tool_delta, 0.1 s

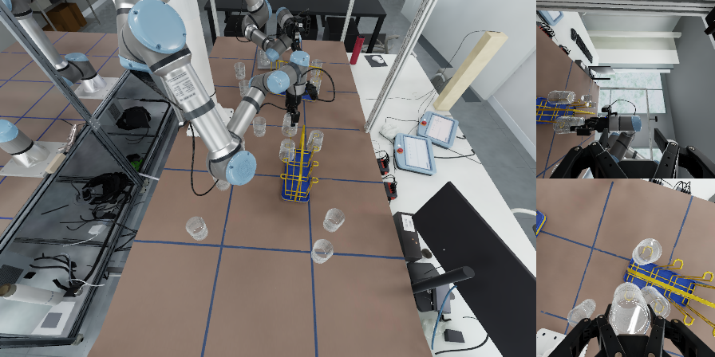R 123 762 882, 0 100 0, 23 0 -97, 71. L 164 507 1141, 25 0 -97, 0 -100 0, 88. Camera 1004, 1 82 57, 100 -1 0

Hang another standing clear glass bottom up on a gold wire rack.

R500501525500500500469 L500500500500500500500
